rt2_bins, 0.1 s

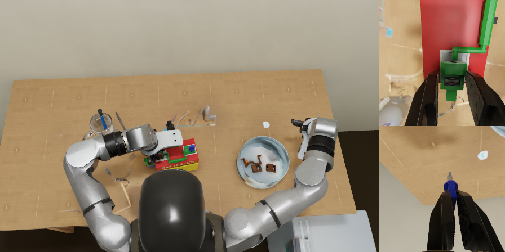R 311 -396 152, 39 -10 -91, 25 97 1, 6. L 260 52 125, 4 -16 -99, -98 -19 -1, 25. Camera -42 -15 1046, 39 -3 -92, -4 -100 1

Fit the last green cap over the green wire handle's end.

0 128 128 128 128 128 128 255 128 126 128 127 128 128 255
